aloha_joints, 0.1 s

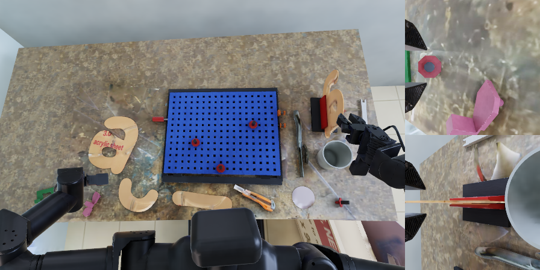R joints 77 -81 -87 -115 69 -46 29, 474 -474 215, 71 -5 -70, 7 100 0, 30. L joints -9 118 -51 -122 4 40 -45, 214 672 70, -9 52 -85, -98 -18 0, 41. Camera 145 -14 1127, 28 9 -95, 1 -100 -9
[-0.152, 2.061, -0.885, -2.123, 0.064, 0.693, -0.777, 0.40, 1.341, -1.413, -1.516, -2.006, 1.210, -0.809, 0.514, 0.29]

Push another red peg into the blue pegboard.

[-0.152, 2.059, -0.886, -2.122, 0.062, 0.688, -0.778, 0.41, 1.341, -1.413, -1.516, -2.006, 1.210, -0.809, 0.514, 0.29]
